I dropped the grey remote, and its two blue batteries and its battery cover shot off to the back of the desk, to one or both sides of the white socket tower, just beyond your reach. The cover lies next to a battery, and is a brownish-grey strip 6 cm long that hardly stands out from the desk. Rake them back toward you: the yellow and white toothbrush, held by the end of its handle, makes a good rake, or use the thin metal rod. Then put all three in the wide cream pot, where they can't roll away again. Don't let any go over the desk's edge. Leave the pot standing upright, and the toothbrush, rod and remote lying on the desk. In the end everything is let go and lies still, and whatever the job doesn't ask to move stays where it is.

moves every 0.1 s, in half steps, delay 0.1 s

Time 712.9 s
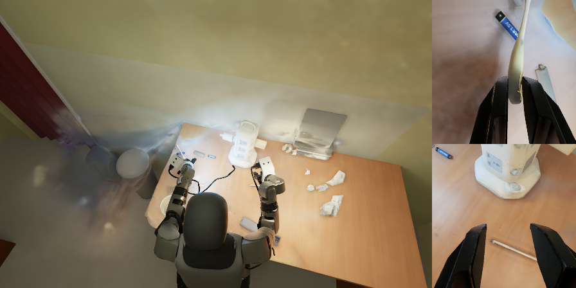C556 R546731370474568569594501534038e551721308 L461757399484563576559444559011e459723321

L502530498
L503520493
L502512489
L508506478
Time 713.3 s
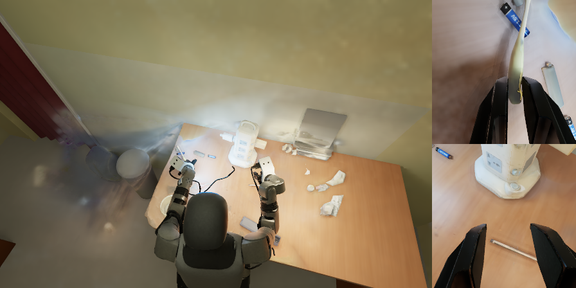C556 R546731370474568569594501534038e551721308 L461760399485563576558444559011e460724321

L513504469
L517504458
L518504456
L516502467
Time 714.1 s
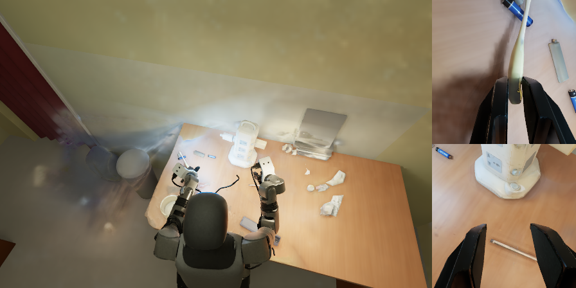C556 R546731370474568569594501534038e551721308 L466760389485563576558444559011e459731312

L505504485
L503504483
L503506481
L504508479
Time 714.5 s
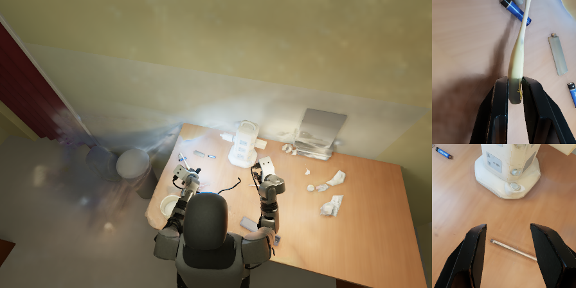C556 R546731370474568569594501534038e551721308 L467760387485563576558444558011e459732310

L503506485
L502506489
L499506492
L499508492
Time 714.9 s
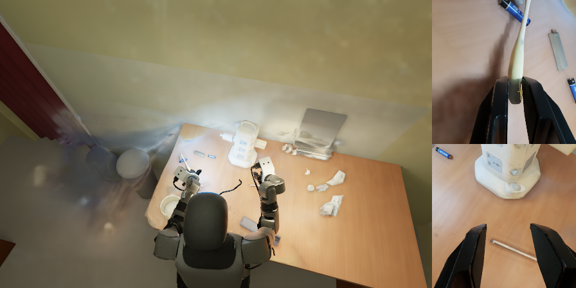C556 R546731370474568569594501534038e551721308 L468760385485563576558443558011e459733308

L499510494
L497510494
L497508496
L497508496
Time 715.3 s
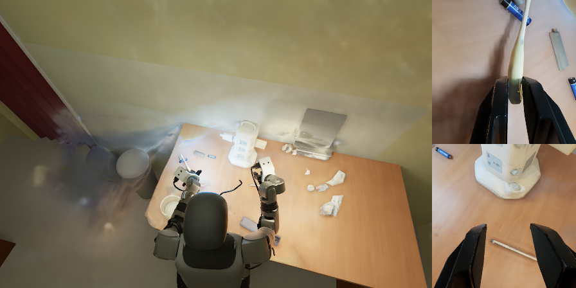C556 R546731370474568569594501534038e551721308 L468760385485563576559444558011e459733308

L500504498
hold
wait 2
L503500495
L507498493
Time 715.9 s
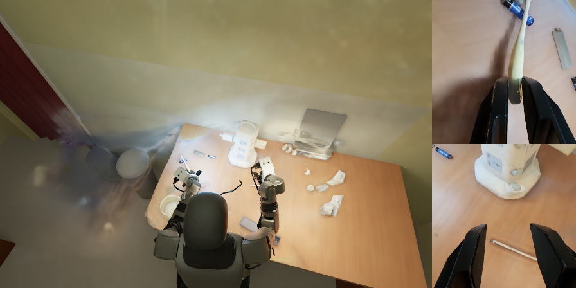C556 R546731370474568569594501534038e551721308 L467761384484563576559444559011e459734307

L513498481500498498490
L517498470
L519498458500496500490
L524498451
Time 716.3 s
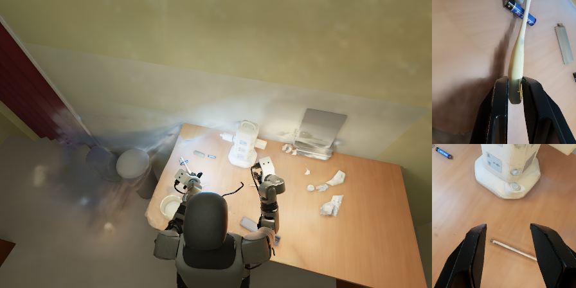C556 R546731370474568569594501534038e551721308 L469761381483564575558444560011e460735305

L523496449
L523494449502498500490
L521492460
L519492468
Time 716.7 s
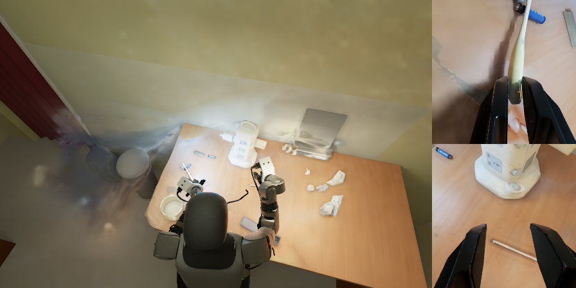C556 R546731370474568569594501534038e551721308 L472762372482564575557445561011e461737298

L508458490
L501426508
L504438524502508500490
L507472527498512498490e504492524
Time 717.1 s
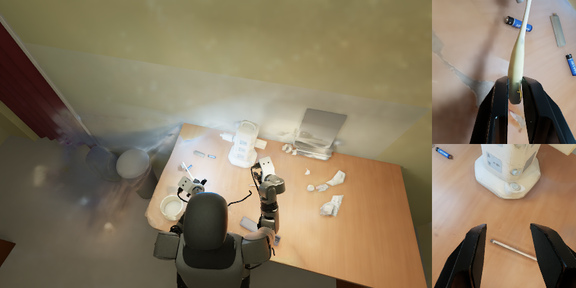C556 R546731370474568569594501534038e551721308 L473754371481562576557444560011e461737298

L510498545496524499490e498488533
L512502567498534498490
L509504551498528498490
L515508550495528495490
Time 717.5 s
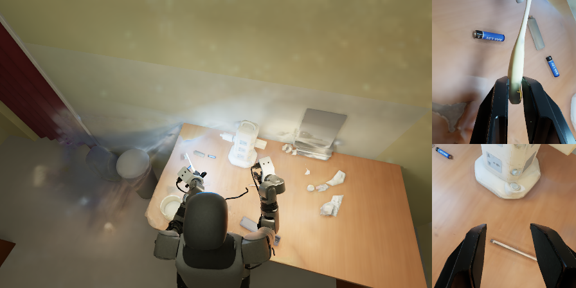C556 R546731370474568569594501534038e551721308 L474751380491562578566445551011e460735306

L516504556495532495490
L512502555497530496490
L514512542495522497490
L515514538497516496490
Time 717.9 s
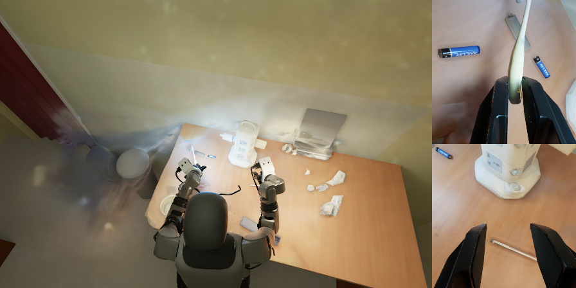C556 R546731370474568569594501534038e551721308 L476751389505563578573445540011e457730314

L511512539497514496490
L508512531497512496490
L507510525500510498490
L505504515
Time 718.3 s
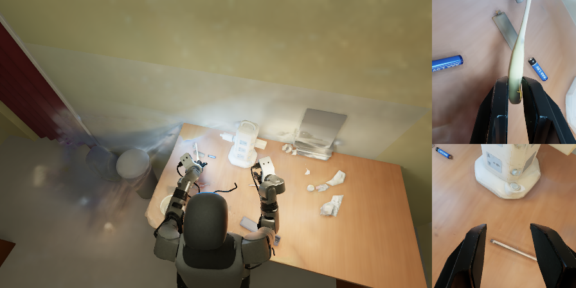C556 R546731370474568569594501534038e551721308 L478754395512564576576445535011e458725319

L503502514
L503500514
L503500518
L505502517
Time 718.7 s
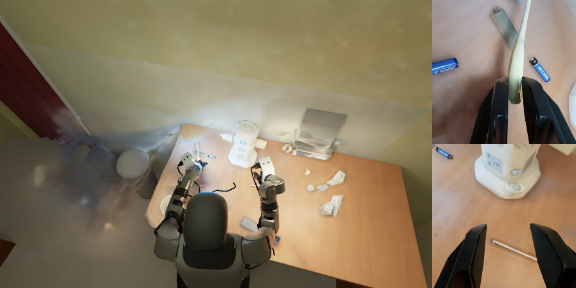C556 R546731370474568569594501534038e551721308 L479756397513564576576445534011e459724321

L505502517
L504498513
L502494510
L501490506
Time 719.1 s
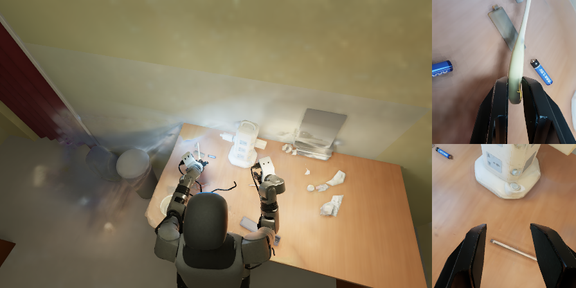C556 R546731370474568569594501534038e551721308 L480758399513564575576445534011e460722322

L503488506
L503486508
L503488506
L501490506
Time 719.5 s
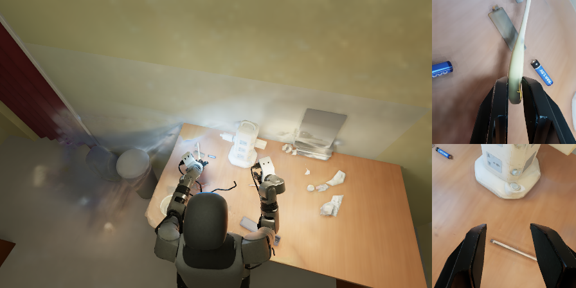C556 R546731370474568569594501534038e551721308 L480758399513564576576445534011e460722322

L501492504
L500494502
hold
hold
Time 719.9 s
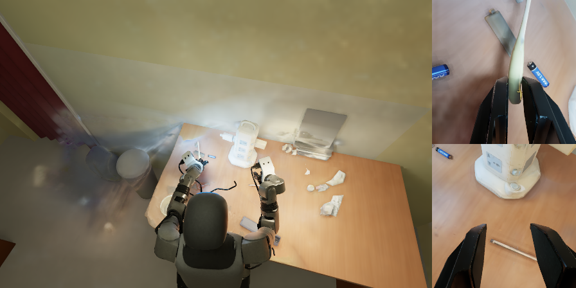C556 R546731370474568569594501534038e551721308 L480757399513563576576444533011e460722323

hold
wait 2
L502512500
L502522500
L500532500
